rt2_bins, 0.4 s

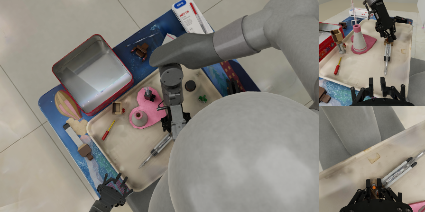R 165 -38 29, -55 25 -80, 41 91 0, 13. L 149 181 64, 38 -86 -34, -92 -40 0, 15. Camera 107 74 1241, 13 -9 -99, -59 -81 0

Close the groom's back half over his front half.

0 130 126 144 128 128 128 213 128 128 128 128 128 128 204
